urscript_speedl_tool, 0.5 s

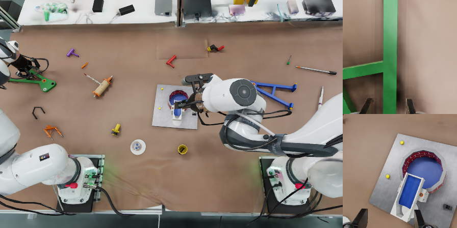R 38 690 281, -38 88 28, 91 30 29, 58. L -876 911 590, -2 100 1, 51 1 86, 41. Camera 930, -3 94 33, 100 3 0

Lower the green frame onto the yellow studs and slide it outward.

speedl(in_tool([0.000, 0.000, 0.000, 0.00, 0.00, 0.00]), a=5) # right
rq_move(78) # right
speedl(in_tool([0.003, 0.002, 0.000, 0.00, 0.00, 0.00]), a=5) # left
rq_move(255) # left
